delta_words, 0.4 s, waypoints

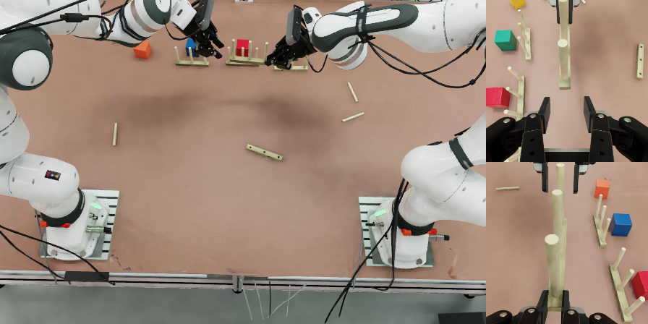R 104 967 801, -73 68 8, 12 0 99, 17. L -64 939 817, 62 78 -7, -12 0 -99, 42. Camera 1169, 1 91 40, 100 -2 0

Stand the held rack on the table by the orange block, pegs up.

R up 1 near 1 tipaway 0 close 17 L right 26 down 20 away 2 tipaway 0 open 1
